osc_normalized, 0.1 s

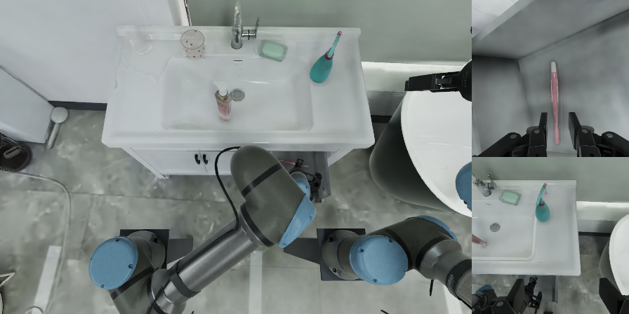R 369 -385 409, 47 1 -88, 2 -100 1, 88. L 351 -259 -262, 45 -21 -87, -84 22 -50, 28. Camera 62 37 884, 29 -1 -96, 0 -100 1

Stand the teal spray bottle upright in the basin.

[0.000, 0.000, 0.000, 0.000, 0.000, 0.000, -1.00, -0.044, 0.085, 0.107, -0.003, 0.003, 0.000, 0.25]
